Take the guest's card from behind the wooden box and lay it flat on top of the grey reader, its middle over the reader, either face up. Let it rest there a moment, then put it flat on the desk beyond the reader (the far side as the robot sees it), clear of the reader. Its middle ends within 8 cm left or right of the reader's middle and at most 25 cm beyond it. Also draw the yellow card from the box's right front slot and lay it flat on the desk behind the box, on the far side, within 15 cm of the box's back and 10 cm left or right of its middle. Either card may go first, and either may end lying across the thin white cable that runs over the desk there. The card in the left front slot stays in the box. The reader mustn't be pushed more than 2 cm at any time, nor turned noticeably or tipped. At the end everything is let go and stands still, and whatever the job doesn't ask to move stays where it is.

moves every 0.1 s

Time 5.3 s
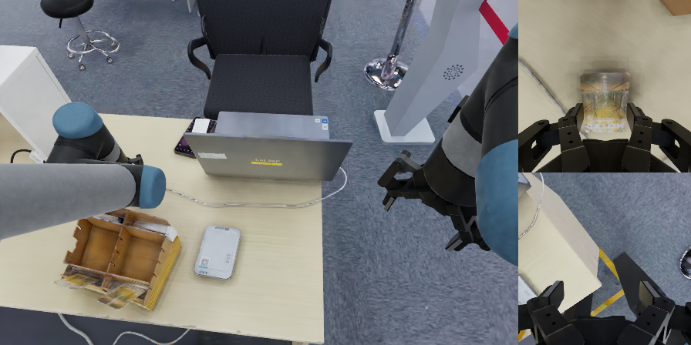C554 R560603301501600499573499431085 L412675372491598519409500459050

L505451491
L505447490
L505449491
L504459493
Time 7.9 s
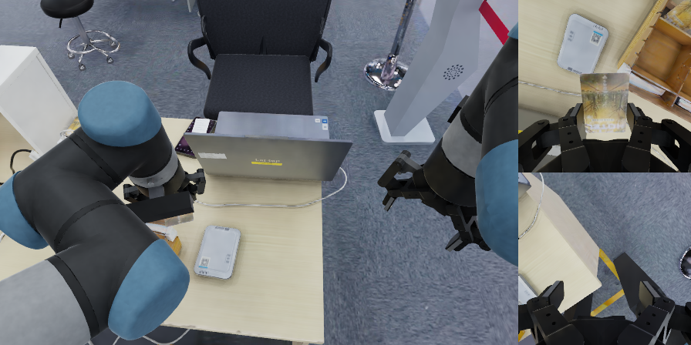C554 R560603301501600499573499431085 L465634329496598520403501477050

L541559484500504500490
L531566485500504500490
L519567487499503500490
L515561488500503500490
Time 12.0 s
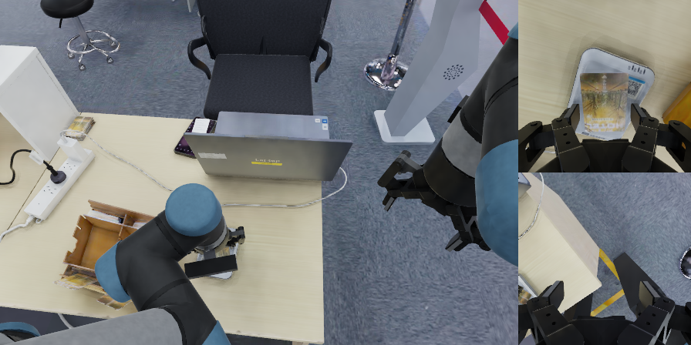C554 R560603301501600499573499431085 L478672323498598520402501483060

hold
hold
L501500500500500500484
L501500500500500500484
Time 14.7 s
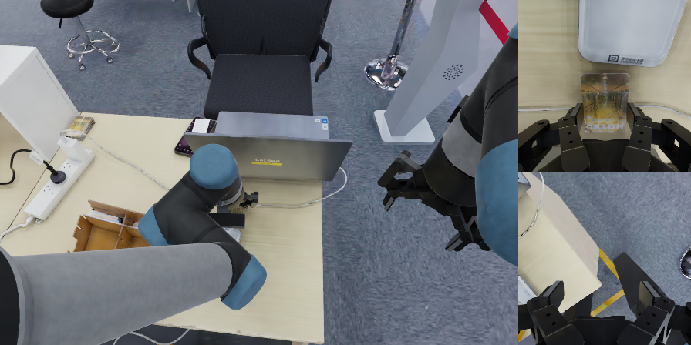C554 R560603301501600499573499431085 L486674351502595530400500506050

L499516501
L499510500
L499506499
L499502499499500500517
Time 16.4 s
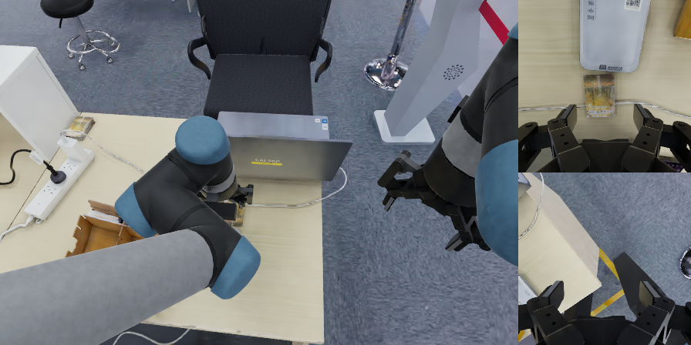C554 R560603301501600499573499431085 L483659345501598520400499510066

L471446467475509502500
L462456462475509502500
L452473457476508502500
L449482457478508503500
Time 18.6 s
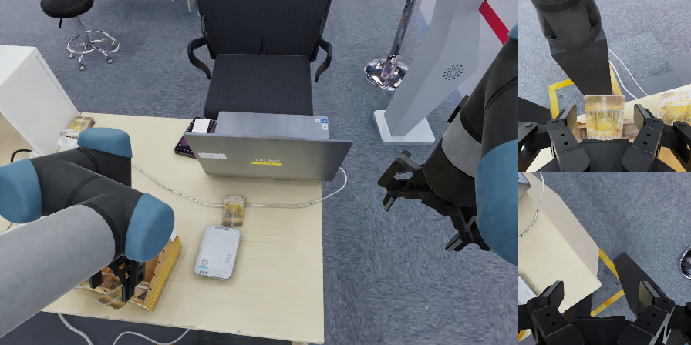C554 R560603301501600499573499431085 L432655293485582444407508536066

L497519487
L498512492
L500506496
hold
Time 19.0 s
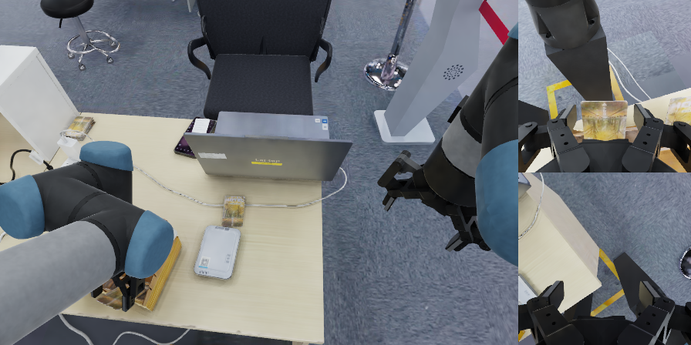C554 R560603301501600499573499431085 L431658290485582444407508537066

hold
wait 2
L500500500500499500478
L500500500500500500478
L500500500500500500480
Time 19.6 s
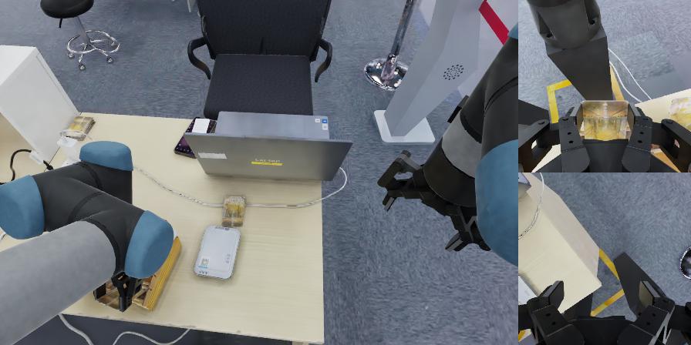C554 R560603301501600499573499431085 L431658290485582444407508536050

L500499500500500500495
L500499500500500500494
L500500500500500500494
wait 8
L500498500
L500497500
L499496499499500500490
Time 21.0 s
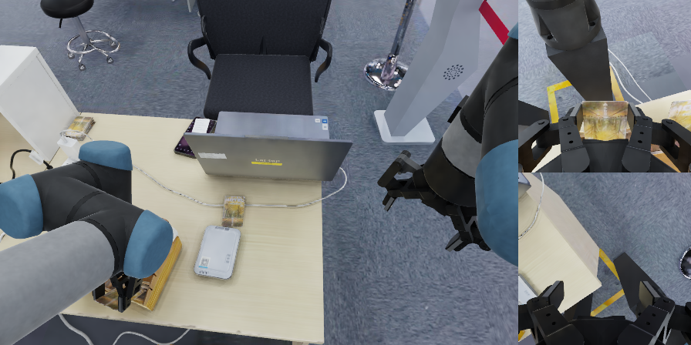C554 R560603301501600499573499431085 L431658290485581444407508536050

L499496499498500500490
L499495499495500501490
L500493500493500502490
L499491500489500503490
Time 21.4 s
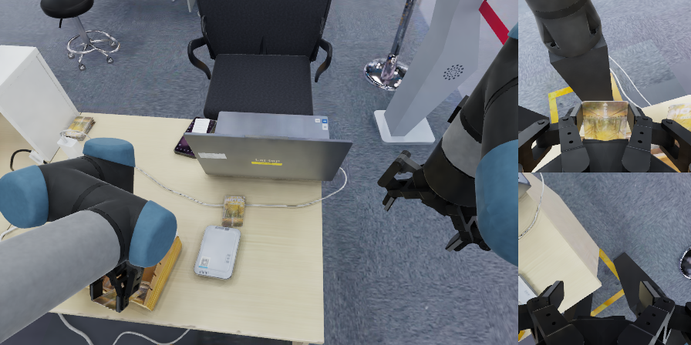C554 R560603301501600499573499431085 L431656289484577438407509536050

L499489500488500503490
L498488499488500503490
L498486498491500503490
L496483495494500502490
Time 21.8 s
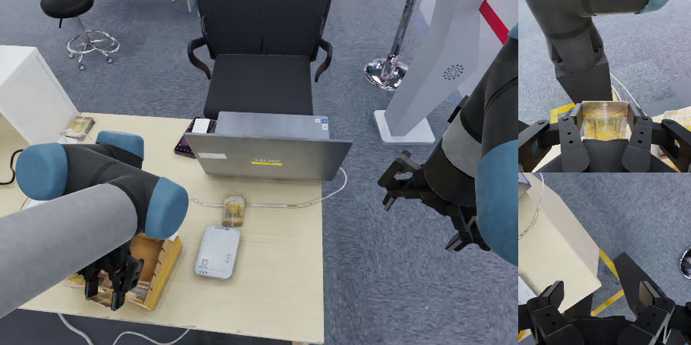C554 R560603301501600499573499431085 L430651289481568429407510535050

L495480492497500501490
L494474492
L495469493
L497464496
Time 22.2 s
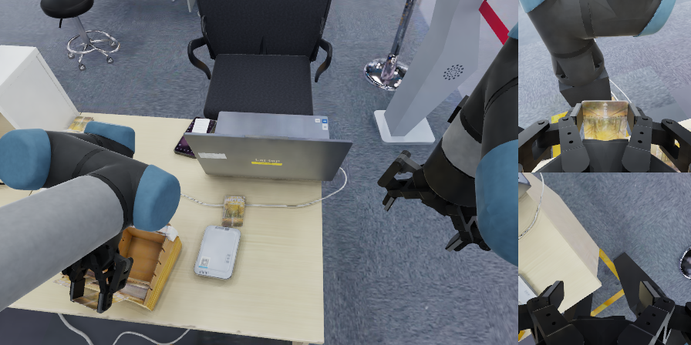C554 R560603301501600499573499431085 L428642286480566427407510534050

L498462497
L499475500
L499489500
hold
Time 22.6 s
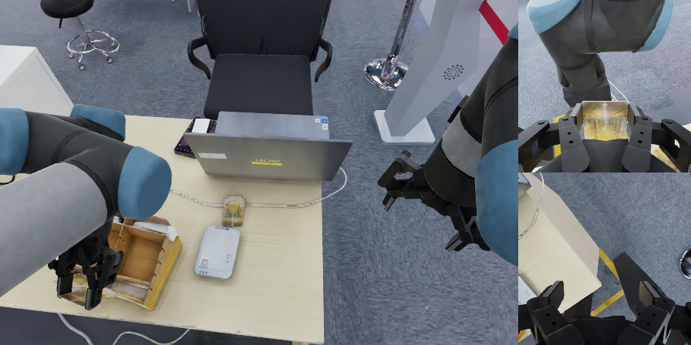C554 R560603301501600499573499431085 L428634285480566428407510534050

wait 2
L500497514505508497490
L500494527510516493490
L501493545516525490490
L501493552518529488490
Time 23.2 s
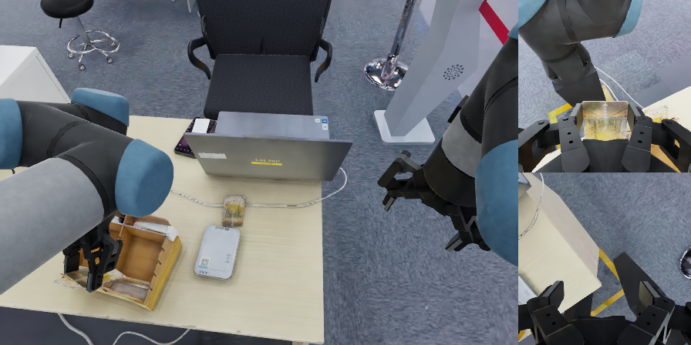C554 R560603301501600499573499431085 L428632296473577442417512554050

L502496560520531488490
L502497561519531488490
L503499561519531488490
L503499560519531488490
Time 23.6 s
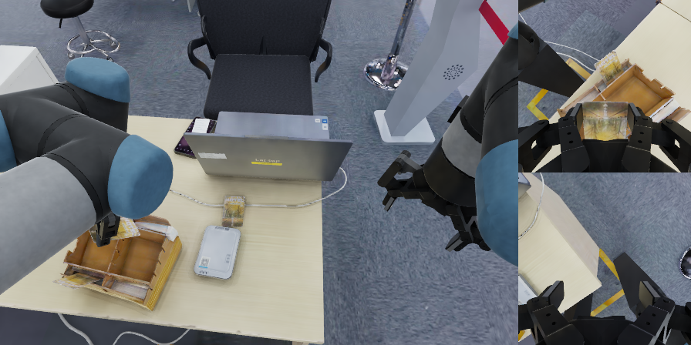C554 R560603301501600499573499431085 L428632315469590469441507581050

L503499561515531484490
L503500562510530481490
L503502565504530478490
L504504567502529478490
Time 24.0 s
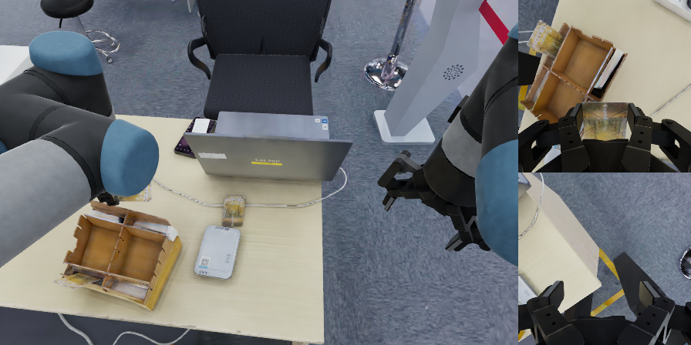C554 R560603301501600499573499431085 L430632340487599494481504598050

L504512559501529477490
L504521549502530477490
L503536530502528478490
L502544519502526480490
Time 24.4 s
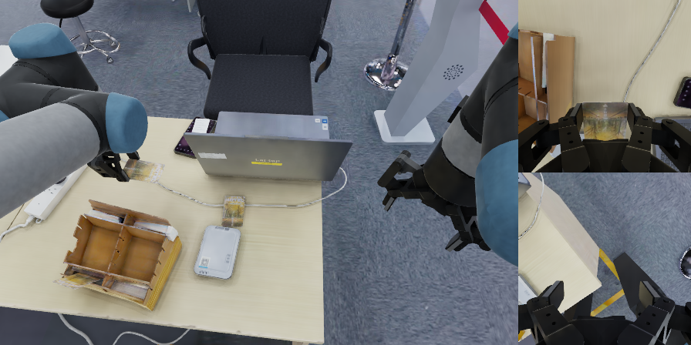C554 R560603301501600499573499431085 L431640356513599496519502598050

L501551508500515488490
L500552504500507495490
L500553501
L500553500
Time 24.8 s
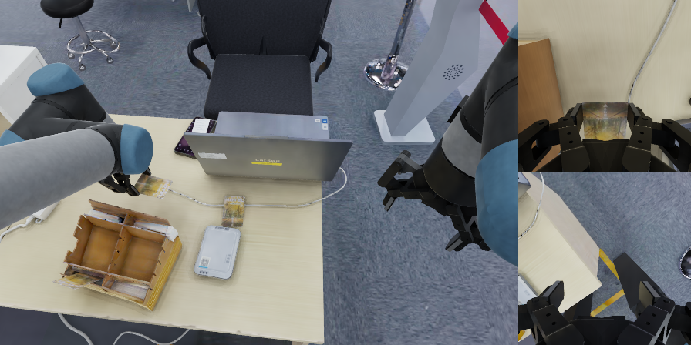C554 R560603301501600499573499431085 L431659358520598495528500596050

L500551499
L500548499
L500536499
L500527499
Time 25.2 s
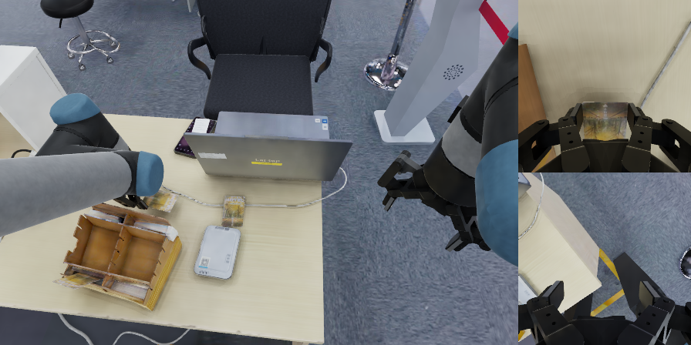C554 R560603301501600499573499431085 L431673358520598495528500596050

L500517499
L500515498
L500509499
L500506498
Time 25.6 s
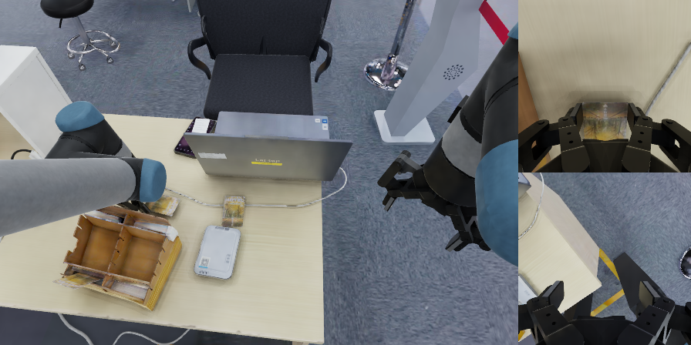C554 R560603301501600499573499431085 L431678358520598494528500596050

L500503499500500500514
L500502499500500500514
L500502499500500500514
hold
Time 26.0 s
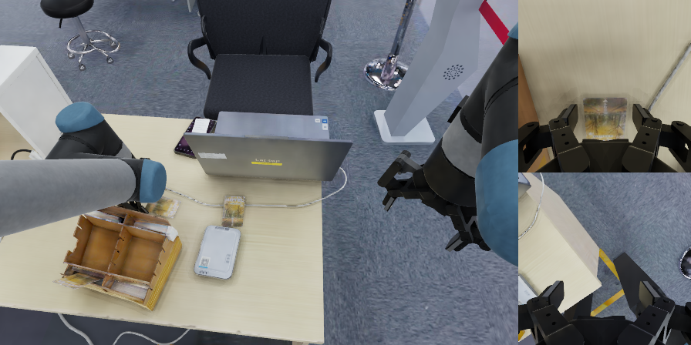C554 R560603301501600499573499431085 L431678358520598495528499596064

hold
hold
L500486499
L500471500
L501448502500500500512
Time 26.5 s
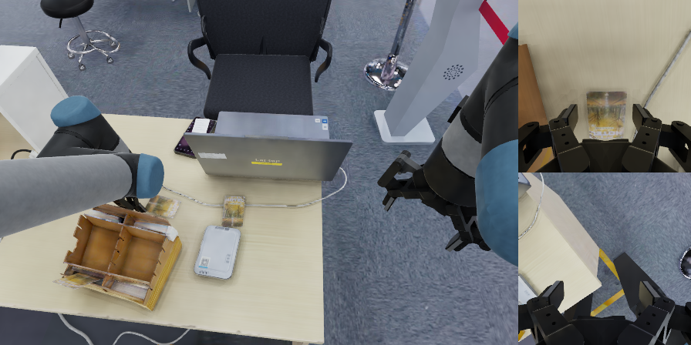C554 R560603301501600499573499431085 L431672357520598494528500596065

L501436503500500500512
L502429506500500500516
L502431507500500500506
L502445507501500500509
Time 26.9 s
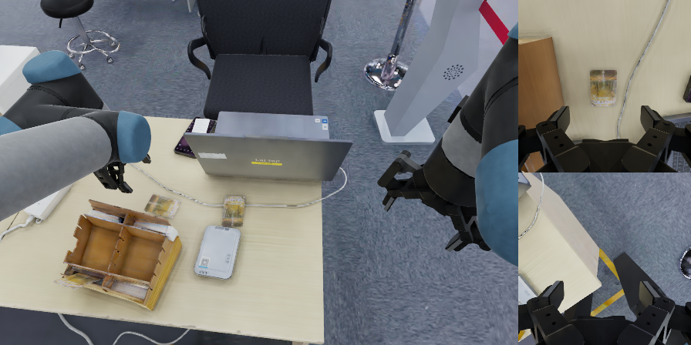C554 R560603301501600499573499431085 L432649359520598493528501596082

L502457505
L502478503
L501489502
L501497501
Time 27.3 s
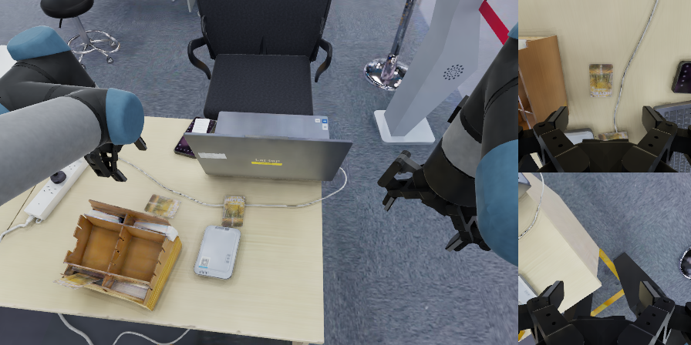C554 R560603301501600499573499431085 L432641360520598494528500596085

L500497501
L501498501
L500498501
L500498501
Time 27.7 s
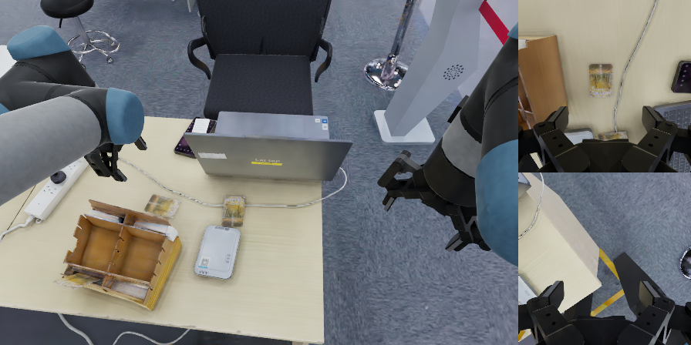C554 R560603301501600499573499431085 L432641360520598494528500596085

L500498500
L500498500
L500498500
hold
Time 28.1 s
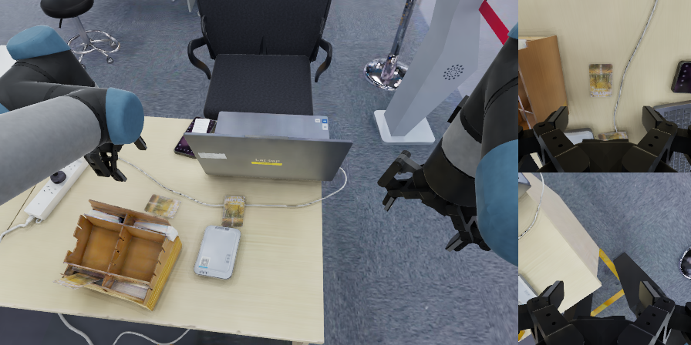C554 R560603301501600499573499431085 L432641360520598494528500596085

hold
hold
hold
hold
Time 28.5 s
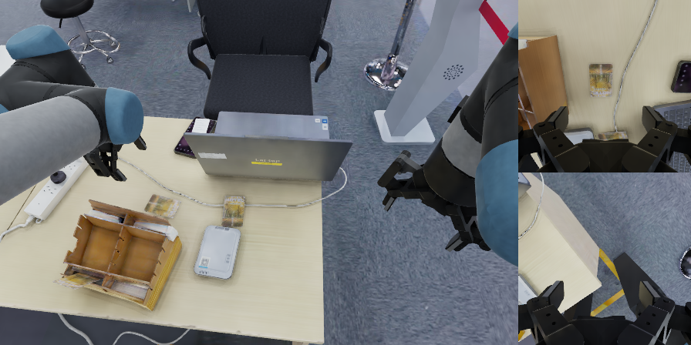C554 R560603301501600499573499431085 L432641360520598494528500596085

done
